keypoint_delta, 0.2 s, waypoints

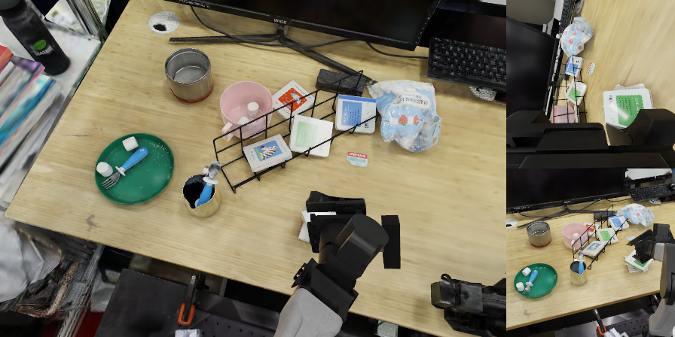R 126 653 210, 23 58 78, 20 76 -62, 58. Camera 753, 0 91 41, 100 0 0

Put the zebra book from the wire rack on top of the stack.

R478486541484560475484536441
